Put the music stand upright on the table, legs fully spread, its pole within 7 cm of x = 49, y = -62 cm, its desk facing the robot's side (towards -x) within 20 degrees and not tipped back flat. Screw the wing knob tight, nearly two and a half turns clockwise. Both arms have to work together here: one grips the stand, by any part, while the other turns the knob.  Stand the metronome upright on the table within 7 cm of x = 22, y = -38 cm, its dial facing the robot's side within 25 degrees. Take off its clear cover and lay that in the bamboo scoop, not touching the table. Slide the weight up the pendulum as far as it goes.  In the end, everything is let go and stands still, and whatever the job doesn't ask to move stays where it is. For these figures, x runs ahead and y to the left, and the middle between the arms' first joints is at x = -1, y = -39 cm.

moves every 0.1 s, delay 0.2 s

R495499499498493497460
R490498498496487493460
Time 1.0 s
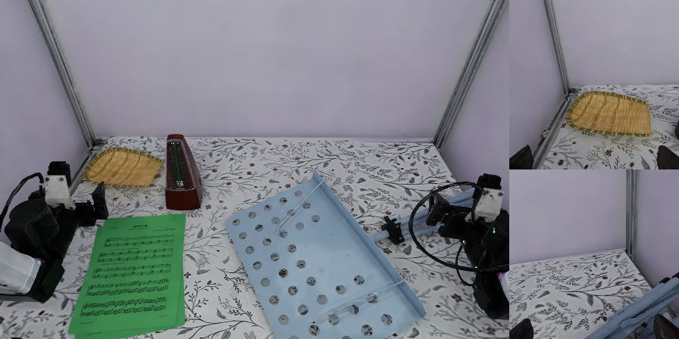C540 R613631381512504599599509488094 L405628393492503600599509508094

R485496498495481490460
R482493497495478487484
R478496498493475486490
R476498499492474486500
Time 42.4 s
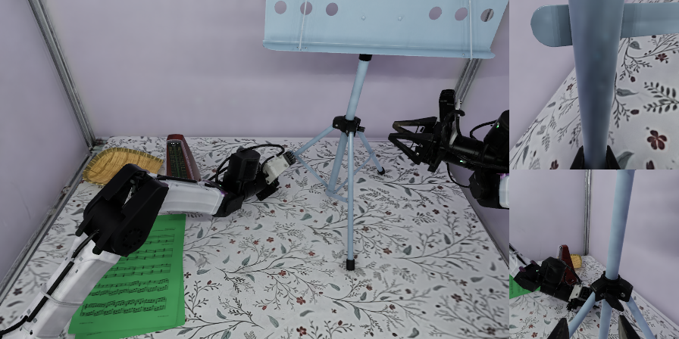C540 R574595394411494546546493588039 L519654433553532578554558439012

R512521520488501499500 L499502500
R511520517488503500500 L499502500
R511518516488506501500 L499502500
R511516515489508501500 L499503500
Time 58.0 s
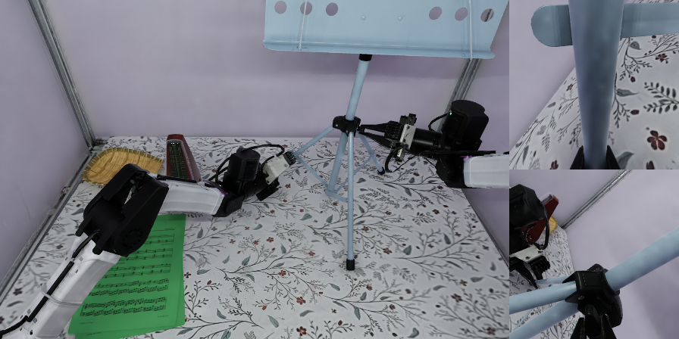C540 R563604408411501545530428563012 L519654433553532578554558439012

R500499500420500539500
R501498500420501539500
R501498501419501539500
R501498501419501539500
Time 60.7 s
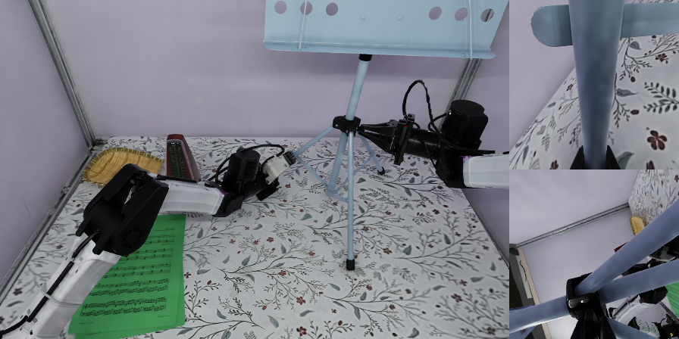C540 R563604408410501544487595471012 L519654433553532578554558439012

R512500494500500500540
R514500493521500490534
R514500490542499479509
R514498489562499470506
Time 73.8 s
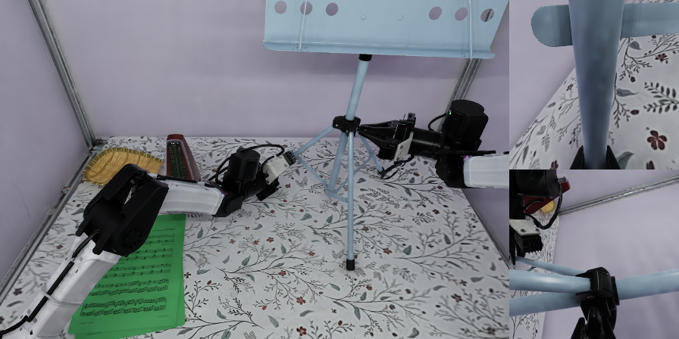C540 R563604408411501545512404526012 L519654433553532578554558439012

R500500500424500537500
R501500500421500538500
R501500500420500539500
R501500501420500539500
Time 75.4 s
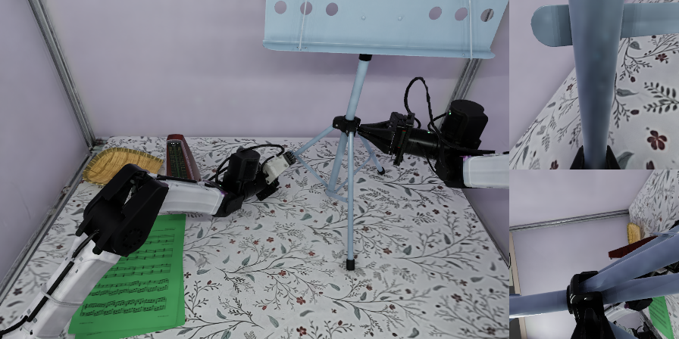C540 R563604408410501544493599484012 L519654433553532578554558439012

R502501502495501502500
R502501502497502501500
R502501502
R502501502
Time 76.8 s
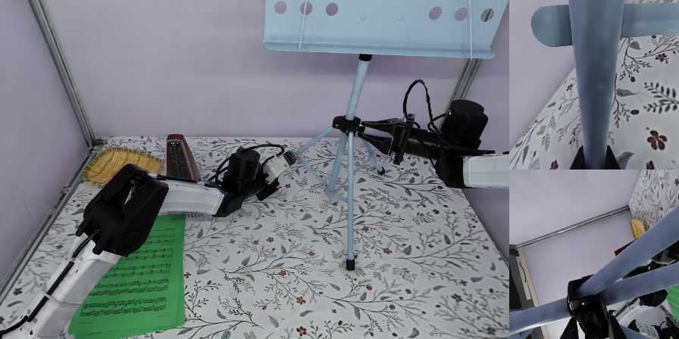C540 R563604409411501546487595472037 L519654433553532578554558439012

R514499489561498470506
R511496488572497465500
R507494488578497462500
R504492488581496461500
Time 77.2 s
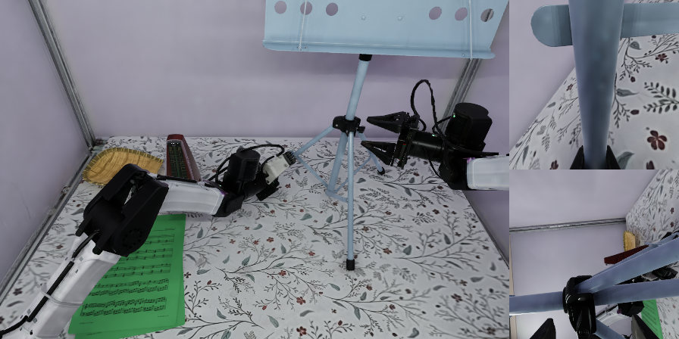C540 R567606409412502547503600501059 L519654433553532578554558439012

R503490489583496460500
R502489489584496459500
R501489491585496459500
R500489491586497459500
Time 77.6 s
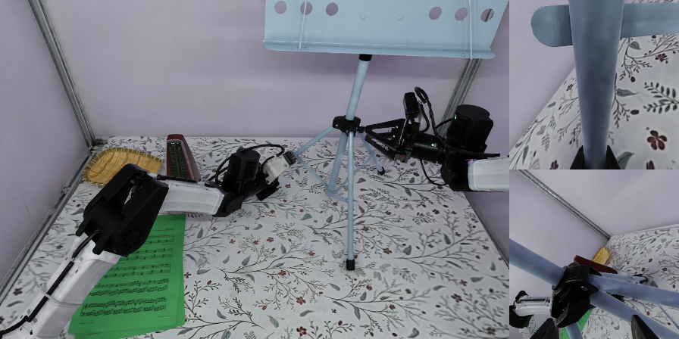C540 R567607408412502547535571561059 L519654433553532578554558439012

R497489493587497458500
R494490494587497458500
R491490496588497458500
R491489498588497458500
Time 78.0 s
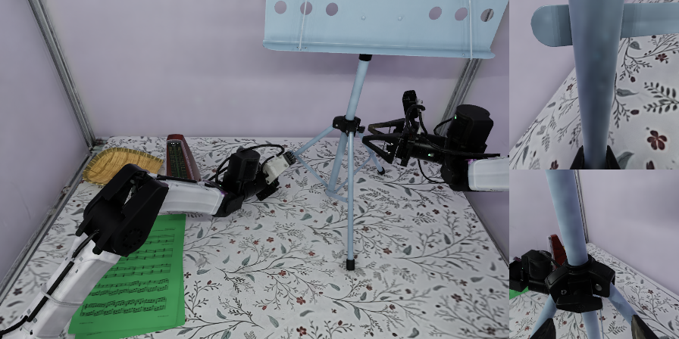C540 R567607408412502547547500588059 L519654433553532578554558439012

R488489499588497458500
R487489500589497458500
R490490501568498468500
R494493500547498478500
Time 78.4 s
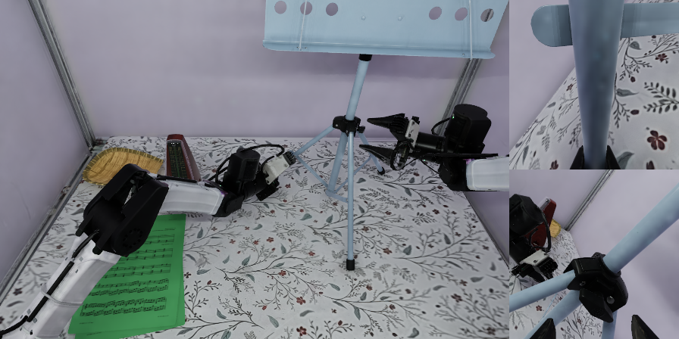C540 R565606408411502546531428562059 L519654433553532578554558439012

R497495500527498488500
R498496500515498493500
R498496500509498497500
R498496500506498498500
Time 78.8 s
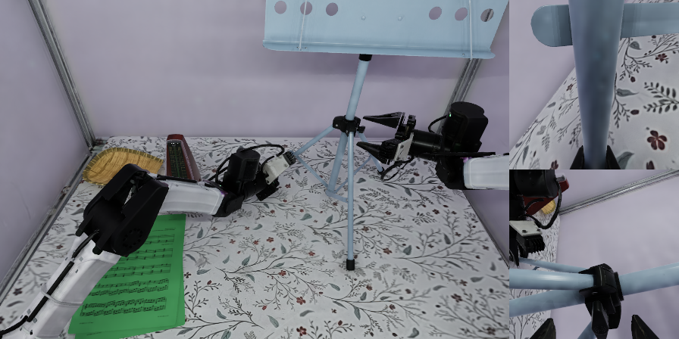C540 R564605408411502546511404525059 L519654433553532578554558439012

R498497499503498499500
R498498499503498499500
R498498499503498499500
R498498499
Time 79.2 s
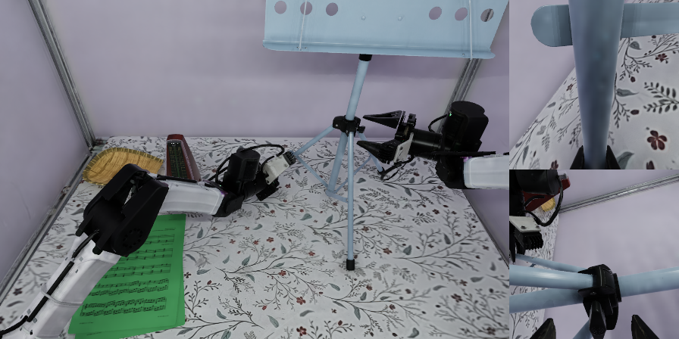C540 R564605408411502546509403521059 L519654433553532578554558439012

R498498499
R498498499
R498498499
R498498499
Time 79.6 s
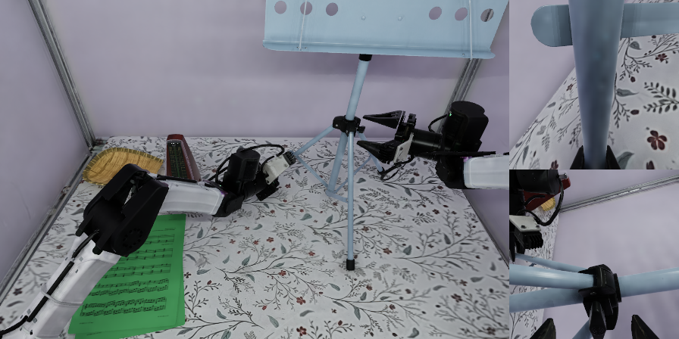C540 R564605408411502546509403520059 L519654433553532578554558439012

R498499499
R498500499
R499501499
R499502498
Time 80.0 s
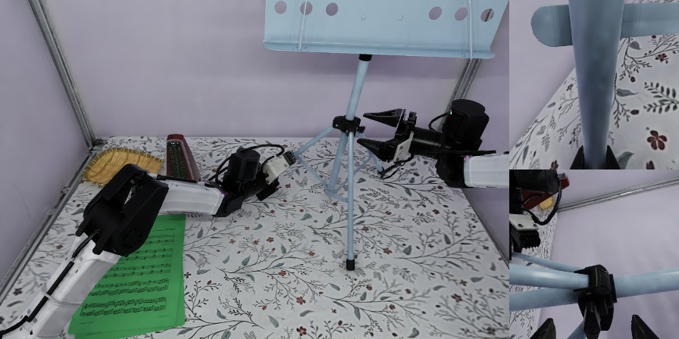C540 R564604408411501546508402518059 L519654433553532578554558439012

R499502498
R499501498
R499501498
R499501498
R499502498
R499501498
R499501498
R499502498499499500460
R499502498499499500460
R499501498499499500466
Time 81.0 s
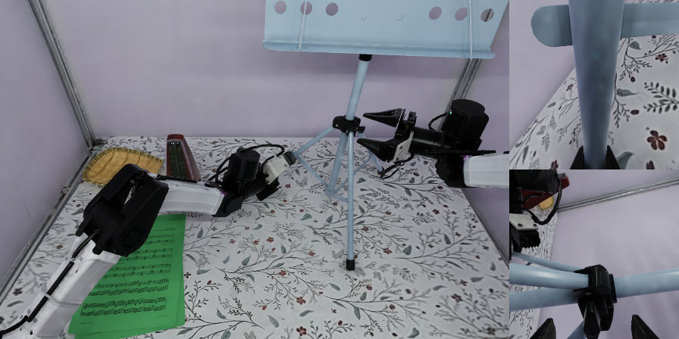C540 R564604408411501546508402518053 L519654433553532578554558439012

R499501498499499500490
R499502498499499500494
R499502498
R499501498
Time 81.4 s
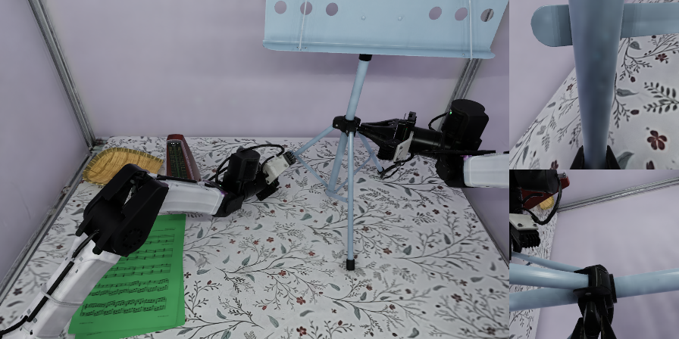C540 R564604408411501546508402518012 L519654433553532578554558439012

R499501498
R499501498480499510500
R499501498461499519500
R499501498443499528500
R499500498434500532500
R499500498430500534500
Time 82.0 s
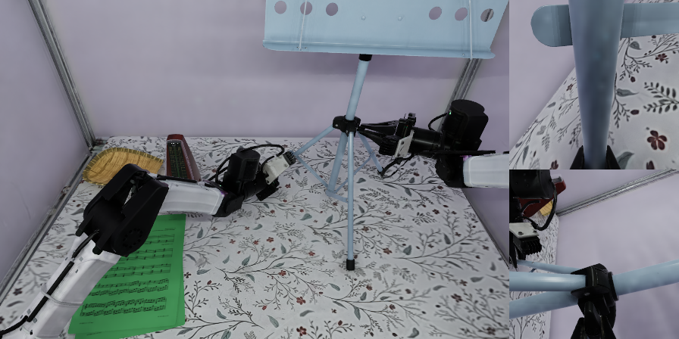C540 R564604408411501546516407534012 L519654433553532578554558439012

R499499498428500535500
R499498498427500536500
R500497499427500536500
R500497499427501536500
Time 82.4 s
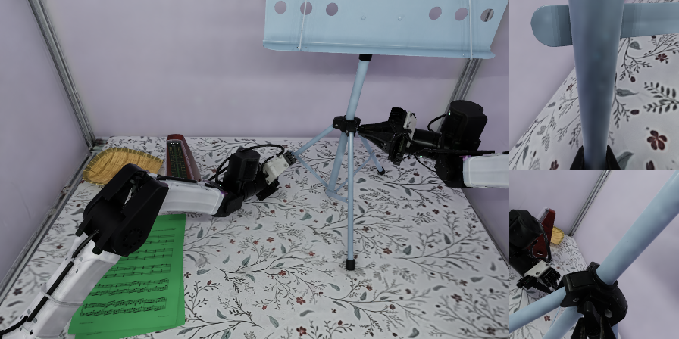C540 R563605408411502545539453579012 L519654433553532578554558439012

R500497500427501536500
R501496501427502536500
R502496501427502536500
R502497502437503530500
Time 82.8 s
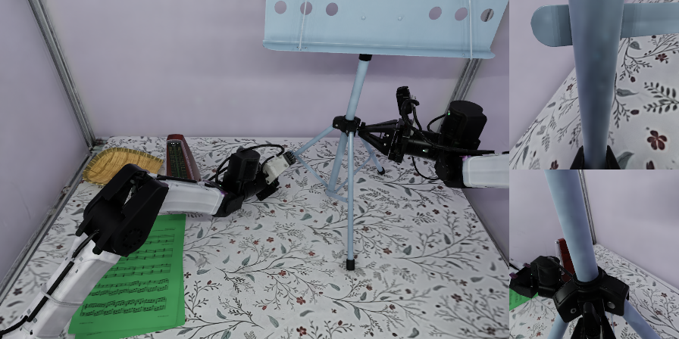C540 R563605408410502543542526587012 L519654433553532578554558439012

R502497503448503525500
R503497503457504521500
R503498504461504519500
R503498504464504517500
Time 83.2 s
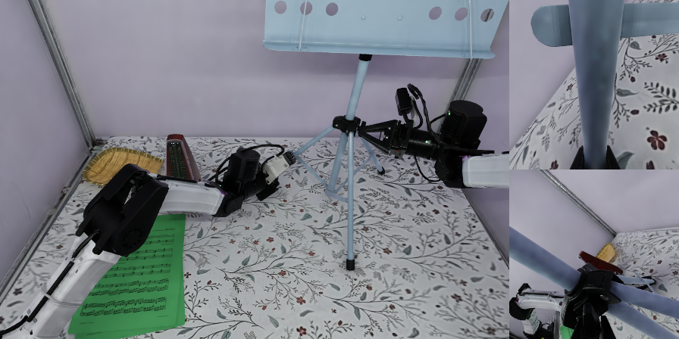C540 R563605407409501542527578557012 L519654433553532578554558439012

R503498504465504517500
R503499504465504516500
R503499504465504516500
R504499504466504516500
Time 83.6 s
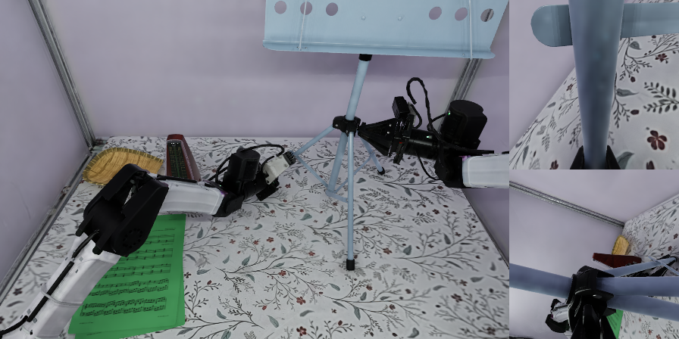C540 R562604407409501542513595527012 L519654433553532578554558439012

R504500504465504516500
R503500504465504516500
R504500504465504516500
R504501504465504516500
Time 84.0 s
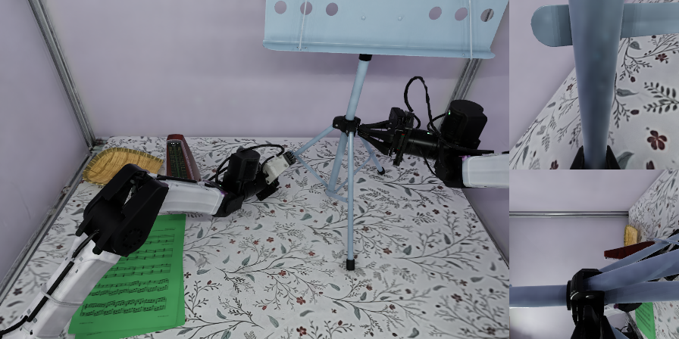C540 R562604407409501542500600498012 L519654433553532578554558439012

R504501504465504516500
R504501504473504512500
R500500500500500500500
R500500500500500500500
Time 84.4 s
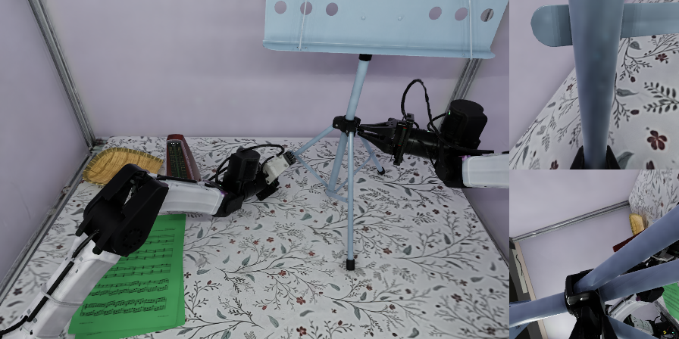C540 R562604407409500542488595472014 L519654433553532578554558439012

hold
hold
R500500500499500501507
R503510502494501500530 L502486502503500497534
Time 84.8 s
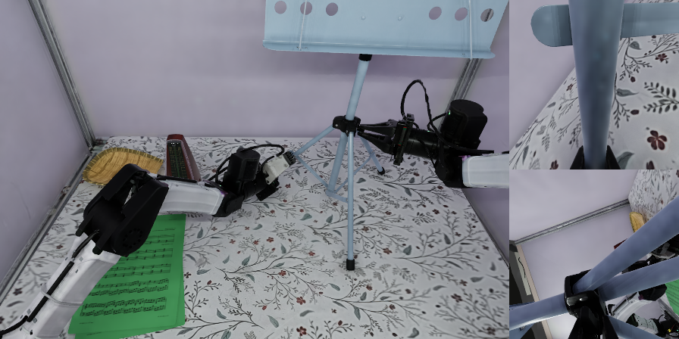C540 R562604407409500542487595471015 L519654433553532578554558439012

R505519503491502500530 L503472504506500495534
R516518497492502500522 L504458506509500492530
R526514491494502500500 L508434511516499487500
R530508485500501497500 L503424502517500486500
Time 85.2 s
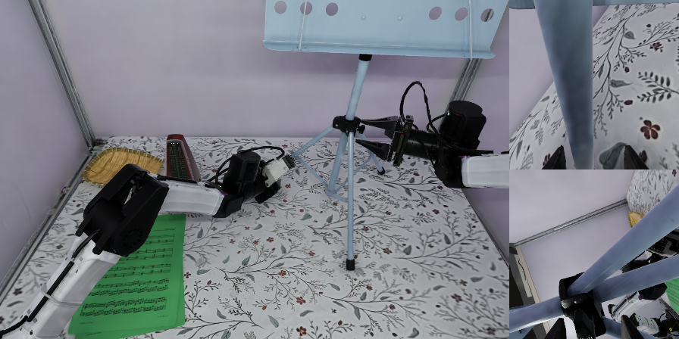C540 R562606408409502542487594468043 L518657432552537577552558437044

R526504486501501497500 L503424501517500486500
R518503488 L502426502516499486500
R508499490 L508417508518499485500
R503495490 L509417510518499485500
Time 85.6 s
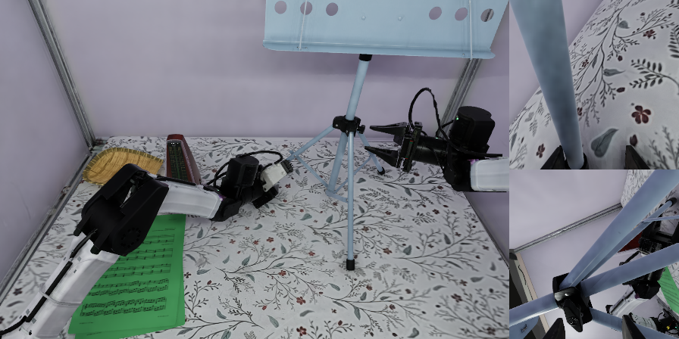C540 R569609407410504544487593465045 L517660430552539576552557436045

R502494490 L509418510518499485500
R502494491 L509418510518500485500
R503493491 L509418510518500485500
R503493491 L509419510517499485500
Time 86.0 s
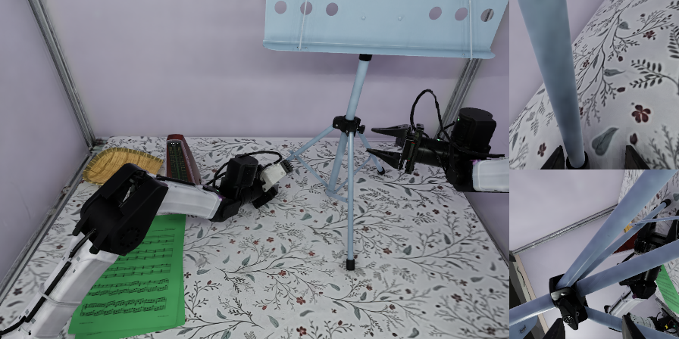C540 R569610406410505544488593464045 L517659430552538577552557437045

R503493491 L508420509517499486500
R502493491 L508420509517499486500
R503493491 L508420510517500486500
R502493492 L508420509517500486500
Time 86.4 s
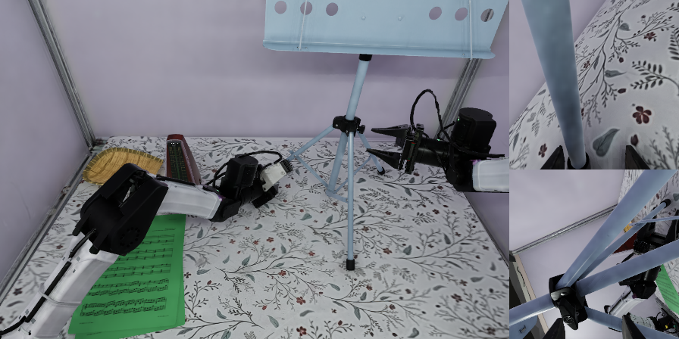C540 R569610406410505543488593464045 L517659430552537577552557437045

R503495494 L508420509517499486500
R500500500500500500500 L500500500500500500500
hold
L501497501
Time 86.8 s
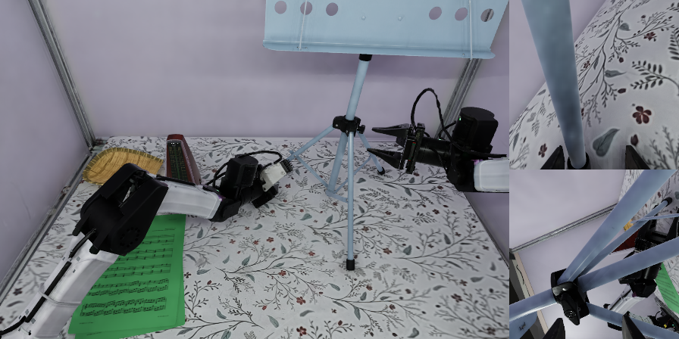C540 R569609405410505543489593465045 L517659430552538577552557437045

R502500500 L501492501
R502500501 L501491501
R502500500 L501491501
L501491501
L501491501
L501491501
L501491501
L501491501
L501491501
L501491501
L501492501
L501492501
L501492501
L501492501
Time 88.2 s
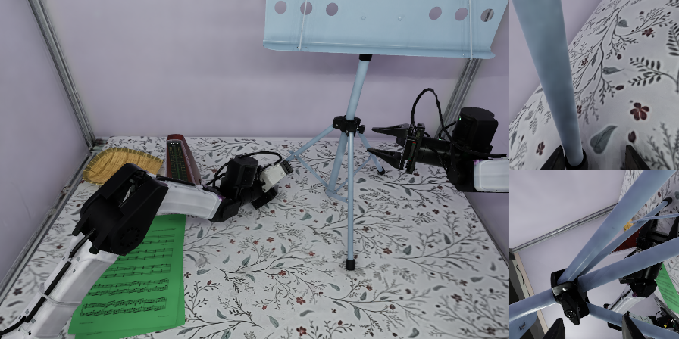C540 R569609405410505543489593465045 L516660430552539576551557436045

L501492501
L501492501
L501492501
L501493502
L501492502
L501492502
L502493502
L502493502
L501493502
L501492502
L502493502
L501493502
L502492502
L502492502
L502493502
L502492502
R505496496503500498500 L500479502504500497500
R511493493506500495500 L500467502506499495500
R513492489510500492500 L499454503509499493500
R513491488514499489500 L500441505512498491500
R509495487517498486500 L499435503512498490500
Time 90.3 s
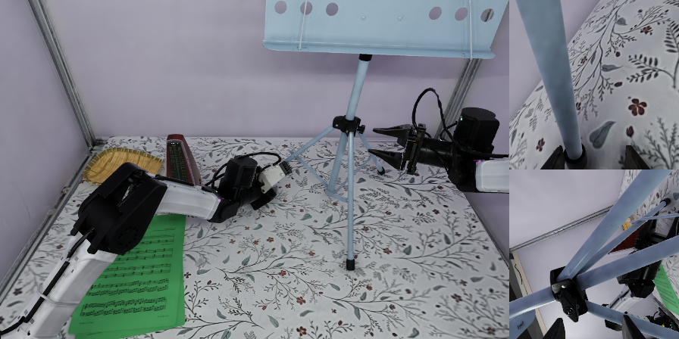C540 R570609404410506543490594467045 L515660429552540576551557436045

R505500487518498484500 L498430500513499490500
R504502488519498483500 L496427497513499490500
R504500489521498483500 L496427495513499490500
R505499490522499482500 L493430492512497488500
